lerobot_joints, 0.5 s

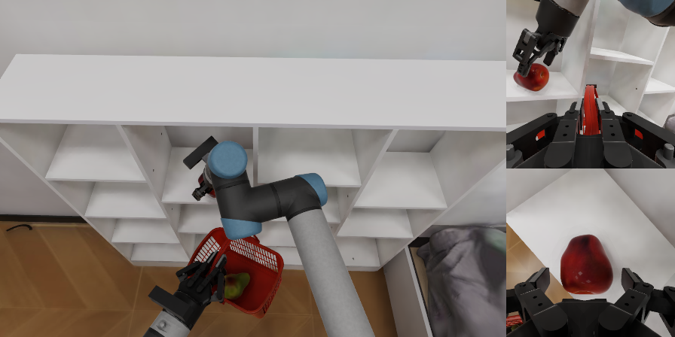R joints -162 -74 70 -109 -83 -30, 613 116 184, 35 23 -91, 73 -67 11, 85. L joints -244 -130 148 -189 -55 -17, 384 85 202, 87 -48 -12, -45 -87 20, 14. Camera 155 -7 971, 54 1 -84, 2 -100 0
{"right_j1.pos": -162.5, "right_j2.pos": -74.5, "right_j3.pos": 69.8, "right_j4.pos": -109.1, "right_j5.pos": -83.4, "right_j6.pos": -29.5, "right_grip.pos": 100, "left_j1.pos": -244.0, "left_j2.pos": -130.4, "left_j3.pos": 147.8, "left_j4.pos": -188.6, "left_j5.pos": -55.0, "left_j6.pos": -16.9, "left_grip.pos": 17}

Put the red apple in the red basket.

{"right_j1.pos": -162.3, "right_j2.pos": -72.8, "right_j3.pos": 71.8, "right_j4.pos": -112.8, "right_j5.pos": -83.4, "right_j6.pos": -29.4, "right_grip.pos": 53, "left_j1.pos": -244.0, "left_j2.pos": -130.4, "left_j3.pos": 147.8, "left_j4.pos": -188.6, "left_j5.pos": -55.0, "left_j6.pos": -16.9, "left_grip.pos": 0}
